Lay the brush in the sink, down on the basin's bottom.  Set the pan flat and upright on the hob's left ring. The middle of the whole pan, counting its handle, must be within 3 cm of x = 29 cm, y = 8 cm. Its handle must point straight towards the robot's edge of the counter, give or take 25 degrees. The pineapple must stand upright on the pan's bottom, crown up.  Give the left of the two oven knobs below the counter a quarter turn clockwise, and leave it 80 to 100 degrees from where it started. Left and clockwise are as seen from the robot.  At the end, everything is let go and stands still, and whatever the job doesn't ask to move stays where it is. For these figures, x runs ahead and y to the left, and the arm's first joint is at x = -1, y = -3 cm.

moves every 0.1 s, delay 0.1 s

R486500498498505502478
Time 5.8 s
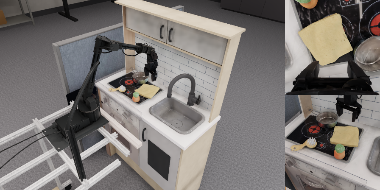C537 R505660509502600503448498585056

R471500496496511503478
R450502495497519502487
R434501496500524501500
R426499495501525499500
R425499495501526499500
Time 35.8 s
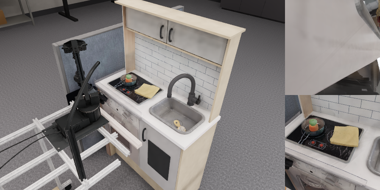C537 R443694501575559471543423453039

R498500502515504519490
R499499501515504519490
R499500501514503519490
R499499501514503520490
R499499501514503520490
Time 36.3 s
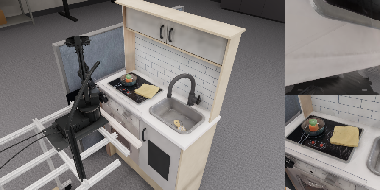C537 R442695501551584485560452435039

R499499501514502519490
R499499501515501518490
R500499500515502518490
R500500500515501518490
R500500500515501517490
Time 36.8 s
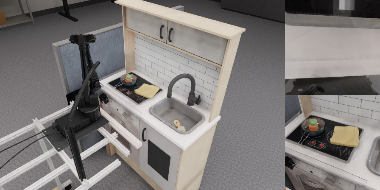C537 R442696501521597508567491427039

R500500500515501516490
R500500500515501516490
R501500500517502514490
R502500499518502513490
R501501500518503513490
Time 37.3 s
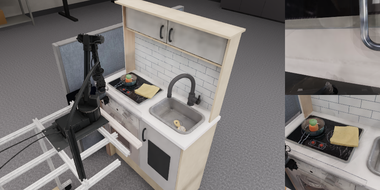C537 R441696502494593535565531430039

R501501499518504513490
R501501499514504510490
R501502499510504507490
R501501499505503504490
R501501499
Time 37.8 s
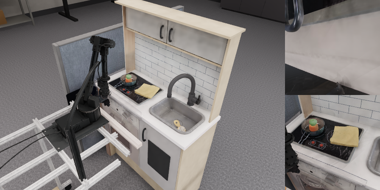C537 R441696502481579559555558440039

hold
hold
R499501500500500500515
R499501500500500500515
R500501499499501500512
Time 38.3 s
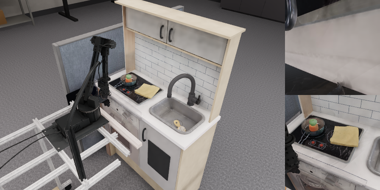C537 R441696502481578559554559440047

hold
hold
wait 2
R501494494
R501488488
R501479484
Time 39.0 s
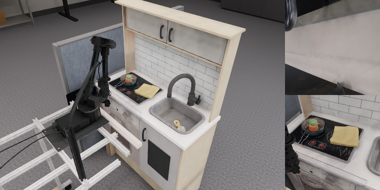C537 R441695503481577560555560441053

R501474480
R501468484
R501464490
R502470496503500498500
R503480498503500497500
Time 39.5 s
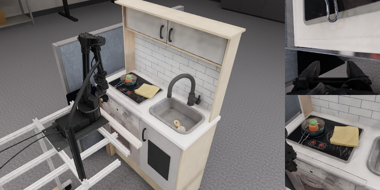C537 R440681497478577560555561442053

R503491497
R501497497
R500501496
R500502496
R500502497
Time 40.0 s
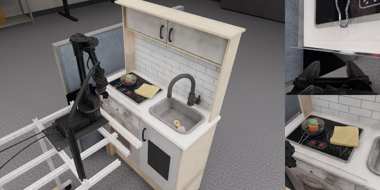C537 R440677497479576562556561444053

R500502497
R500501497
hold
hold
hold
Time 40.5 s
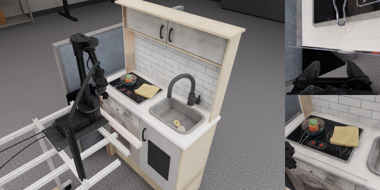C537 R440678496480576561555561443053

hold
hold
hold
hold
hold
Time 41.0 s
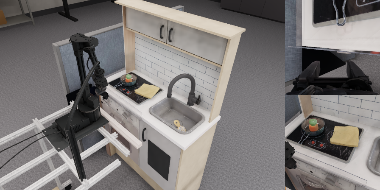C537 R440678496480576561555560443053

hold
hold
hold
hold
hold
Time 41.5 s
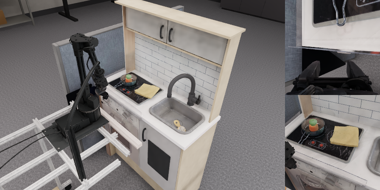C537 R440678496480576561555560443053

done
